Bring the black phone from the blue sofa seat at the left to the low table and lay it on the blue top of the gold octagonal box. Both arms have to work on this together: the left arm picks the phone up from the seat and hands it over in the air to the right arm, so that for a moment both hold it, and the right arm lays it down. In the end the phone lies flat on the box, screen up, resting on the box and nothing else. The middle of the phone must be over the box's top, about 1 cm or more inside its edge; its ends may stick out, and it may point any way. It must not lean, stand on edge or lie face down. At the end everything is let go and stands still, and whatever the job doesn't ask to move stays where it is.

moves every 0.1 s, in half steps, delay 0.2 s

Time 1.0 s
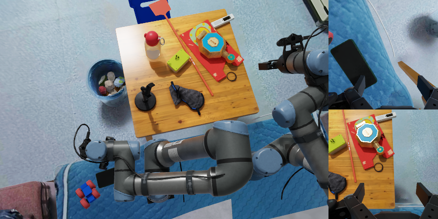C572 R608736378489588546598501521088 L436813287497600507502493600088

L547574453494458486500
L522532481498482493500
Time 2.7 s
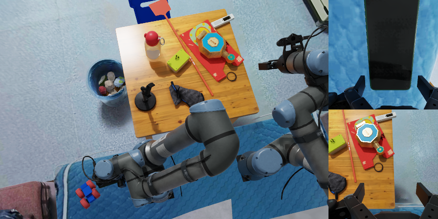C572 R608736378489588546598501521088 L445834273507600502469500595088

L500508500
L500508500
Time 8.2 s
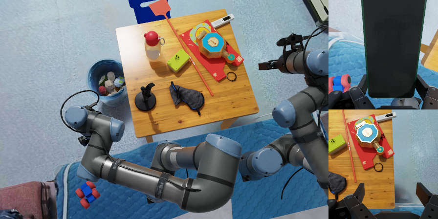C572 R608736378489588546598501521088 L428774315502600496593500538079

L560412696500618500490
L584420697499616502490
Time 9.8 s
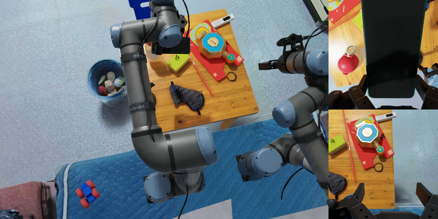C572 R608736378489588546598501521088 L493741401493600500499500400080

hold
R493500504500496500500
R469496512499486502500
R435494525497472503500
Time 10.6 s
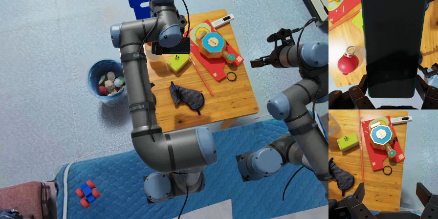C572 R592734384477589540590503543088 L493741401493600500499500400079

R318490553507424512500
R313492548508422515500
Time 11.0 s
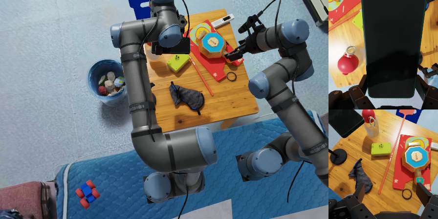C572 R560732394454585526560507580088 L493741401493600500499500400079

R339500530515432519500
R358502521515440519500
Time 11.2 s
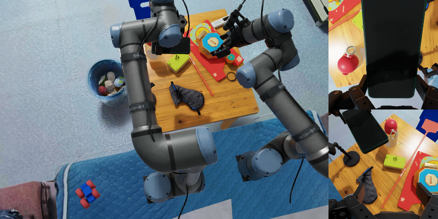C572 R543732397444581517538507592088 L493741401493600500499500400079

R383504516513450518500
R412504510510464515500
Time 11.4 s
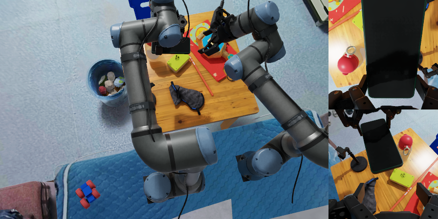C572 R530732399437577509519504598088 L493741401493600500499500400079

R446502505506478508500
R477500502503490503500
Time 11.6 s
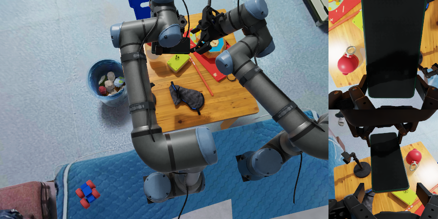C572 R521732400432573503506501600088 L493741401493600500499500400079

R494500500
hold
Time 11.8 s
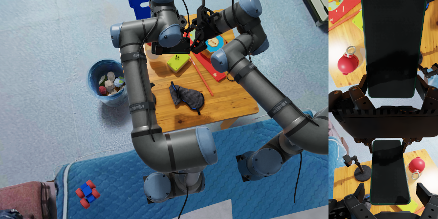C572 R518732401431572501501500600088 L493741401493600500499500400079

hold
hold
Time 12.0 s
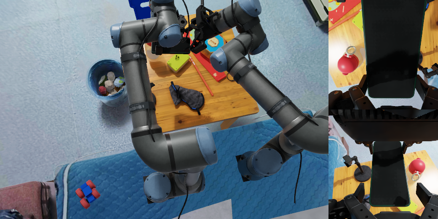C572 R518732401431572501501500600088 L493741401493600500499500400079

L500488500
L502476501
L504466501
L504468499
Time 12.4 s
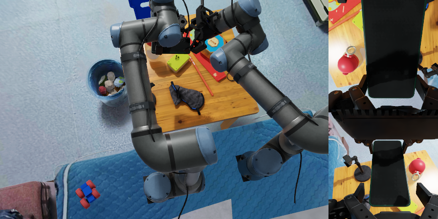C572 R518732401431572501501500600088 L493739401493600500499500400079

L504468499
L504472499
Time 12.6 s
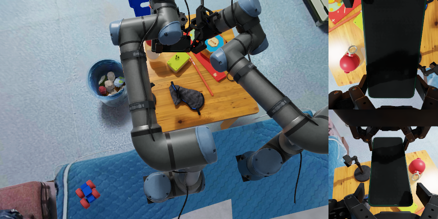C572 R518732401431572501501500600088 L494736401493600500498500400079

L504482501
L502494501
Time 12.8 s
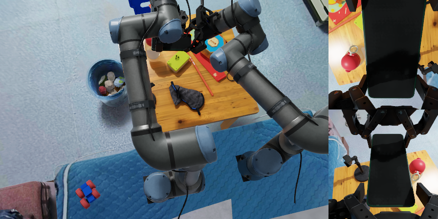C572 R518732401431572501501500600088 L494733401493600500498500400079

hold
hold
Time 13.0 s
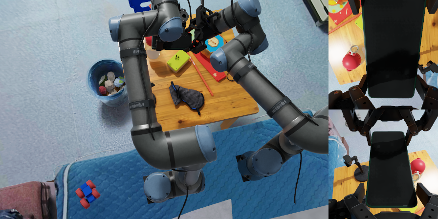C572 R518732401431572501501500600088 L494733401493600500498500400079

hold
R500500500500500500477
R500500500500500500477
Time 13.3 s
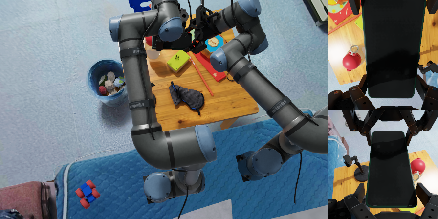C572 R518732401431572501501500600088 L494733401493600500499500400079

R500500500500500500478
R500500500500500500486
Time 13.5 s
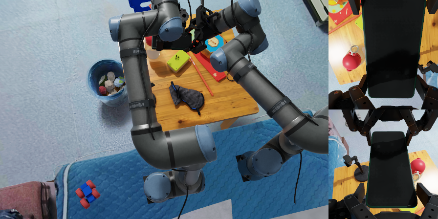C572 R518732401431572501501500600080 L494733401493600500499499400080

R500500500500500500486
R500500500500500500486
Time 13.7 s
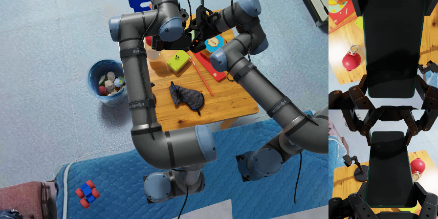C572 R518732401431572501501500600080 L494733401493600500499499400080

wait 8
L500500500502500501514
L500498500502500501509
L500498500500500500509
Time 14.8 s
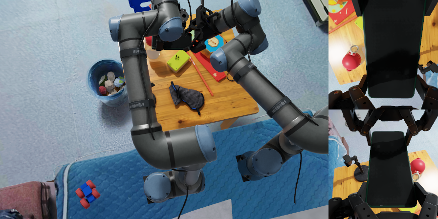C572 R518733401431572501501500600080 L494733401493600500499500400080

hold
L500488500
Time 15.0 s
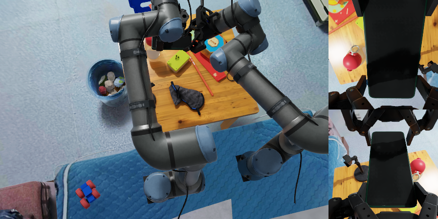C572 R518733401431572501501500600080 L494732401493600500499500400088

L500476500
L502466501
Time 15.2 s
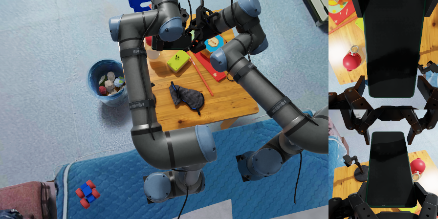C572 R518733401431572501501500600080 L494732401493600500499500400088

L502468499
L502468501
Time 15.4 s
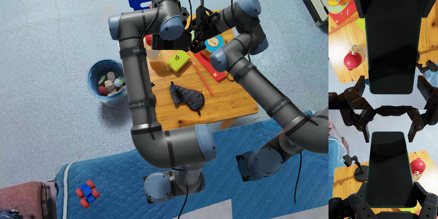C572 R518733401431572501501500600080 L494729401493600500499500400088

L502468501
L502468501
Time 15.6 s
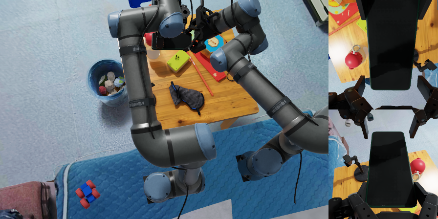C572 R518733401431572501501500600080 L495726401493600500499500400088

L502476499
L500488500
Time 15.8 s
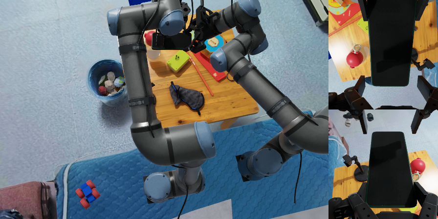C572 R518733401431572501501500600080 L495723401493600500499500400088

hold
hold
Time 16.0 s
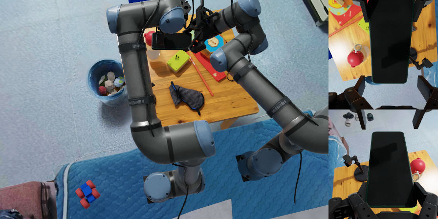C572 R518733401431572501501500600080 L495721401493600500499500400088

hold
hold
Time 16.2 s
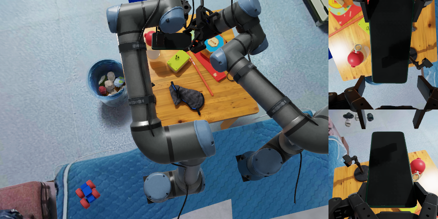C572 R518733401431572501501500600080 L495721401493600500499500400088

R510516517
R539562566500504500490
R586628627501510498490
R640690670499516498490
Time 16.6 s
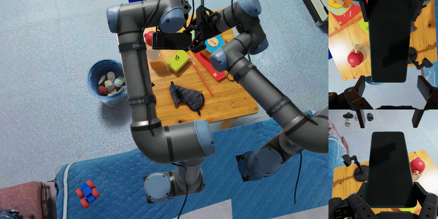C572 R520735404431572501502500600080 L495721401493600500499500400088

R604638615499510498490
R631652609500510500490
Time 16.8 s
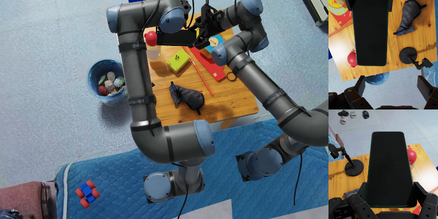C572 R531751419431573505506499600080 L495721401493600500499500400088

R664672604501512502490
R651656591499512502490
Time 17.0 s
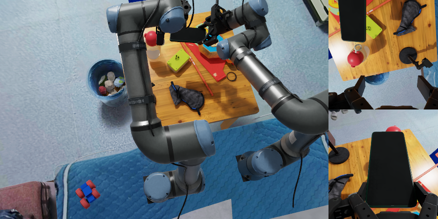C572 R539761427432573506509500600080 L495721401493600500499500400088

R637636560499510502490
R625620542499508502490
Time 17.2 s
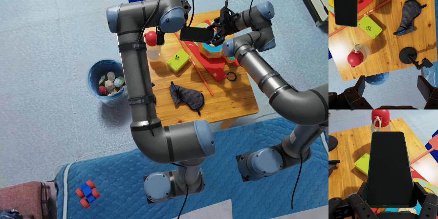C572 R559781439432572510514500599080 L495721401493600500499500400088

R634624541500510500490
R559556513
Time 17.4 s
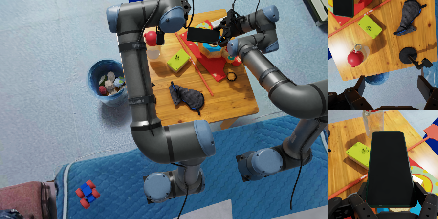C572 R570791443432572512517500599080 L495721401493600500499500400088

R514516502
hold
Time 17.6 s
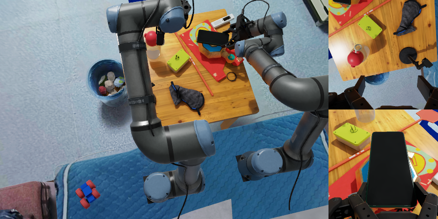C572 R577798445432572513519500598080 L495721401493600500499500400088

hold
hold
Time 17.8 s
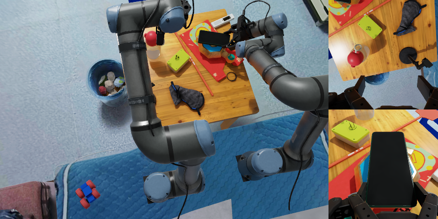C572 R577798445432572513519500598080 L495721401493600500499500400088

R501506498
R501508498
R501510498
R501510498
R501510498
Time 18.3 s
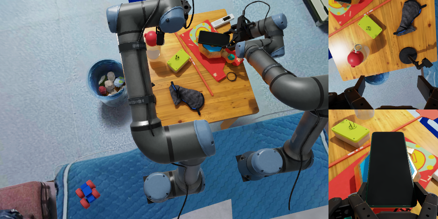C572 R577799445432572513519500598080 L495721401493600500499500400088

R501510498
R501508498
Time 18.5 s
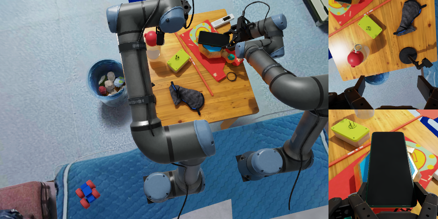C572 R577800444432572513519500598080 L495721401493600500499500400088

R501508498
R501506498
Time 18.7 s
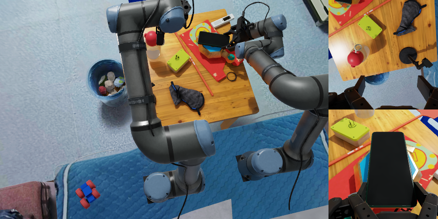C572 R577801444432572513519500598080 L495721401493600500499500400088

R502508499
R502506499
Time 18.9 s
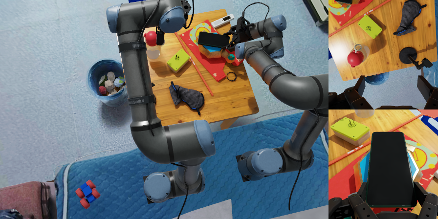C572 R577801444432572513519500598080 L495721401493600500499500400088

R501508498
R501506498
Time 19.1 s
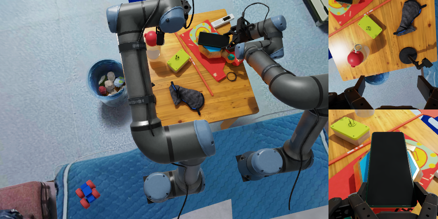C572 R577802444432572513519500598080 L495721401493600500499500400088

R501508498
R501506498
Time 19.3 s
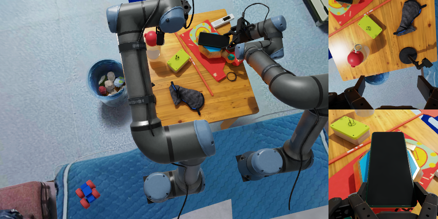C572 R577802444432572513519500598080 L495721401493600500499500400088

R501508498
R501506498
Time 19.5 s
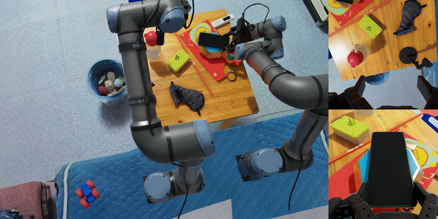C572 R577802444432572513519500598080 L495721401493600500499500400088

R501504498
hold
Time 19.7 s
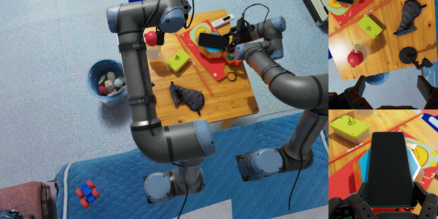C572 R577803444432572513519500598080 L495721401493600500499500400088

hold
hold
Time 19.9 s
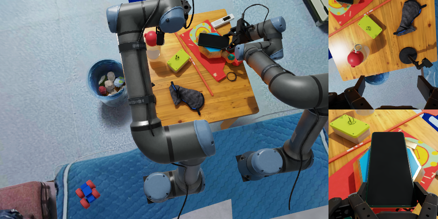C572 R577803444432572513519500598080 L495721401493600500499500400088

hold
R500500500500500500514
R500500500500500500508
R500500500500500500508
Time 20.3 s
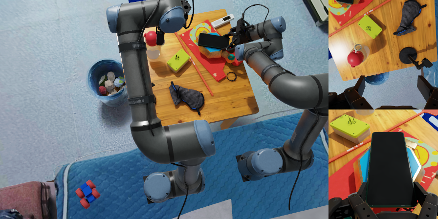C572 R577803444432572513519500598080 L495721401493600500499500400088

hold
R509490498
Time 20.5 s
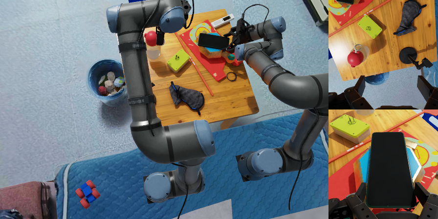C572 R577803444432572513519500598088 L495721401493600500499500400088

R518482497
R524474497
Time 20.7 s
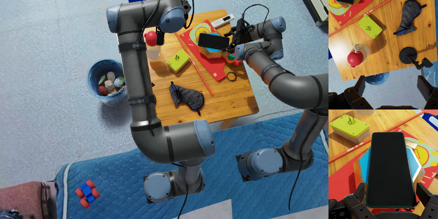C572 R578803444432572513519500598088 L495721401493600500499500400088

R522472496
R522472496
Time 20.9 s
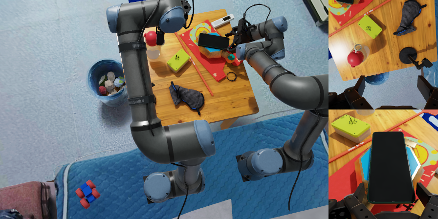C572 R580801443432572513519500598088 L495721401493600500499500400088

R520474497
R521474498
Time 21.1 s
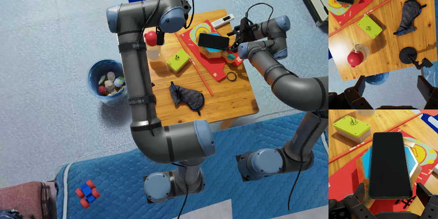C572 R582799442432572513519500598088 L495721401493600500499500400088

R521474498
R522472496
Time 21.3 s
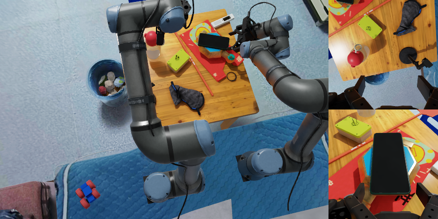C572 R584797442432572513519500598088 L495721401493600500499500400088

R521472498
R522472496
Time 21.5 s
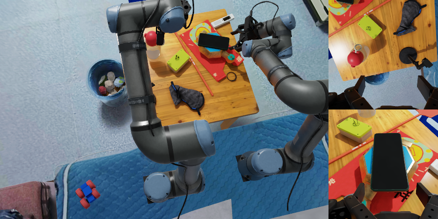C572 R586795442432572513519500598088 L495721401493600500499500400088

R521474498
R511482499
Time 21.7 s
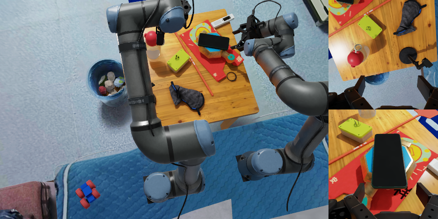C572 R588793441432572513519500598088 L495721401493600500499500400088

R504490501
R500496500
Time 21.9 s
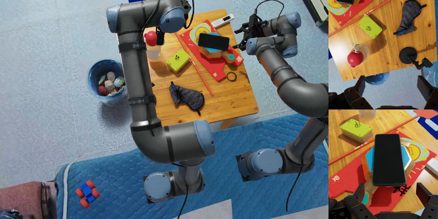C572 R589791441432572513519500598088 L495721401493600500499500400088

R500496500
R500496500
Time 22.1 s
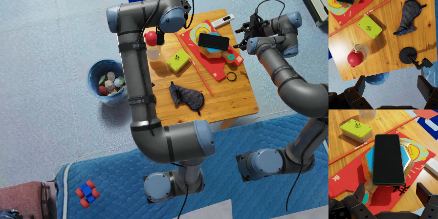C572 R589791441432572513519500598088 L495721401493600500499500400088

hold
hold
hold
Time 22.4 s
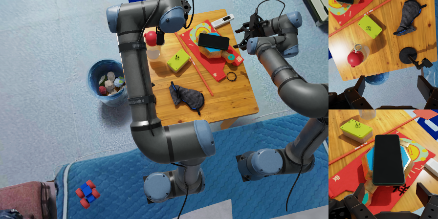C572 R589791441432572513519500598088 L495721401493600500499500400088

hold
hold
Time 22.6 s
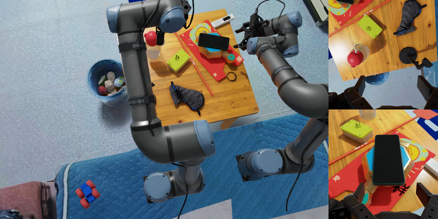C572 R589791441432572513519500598088 L495721401493600500499500400088

hold
hold
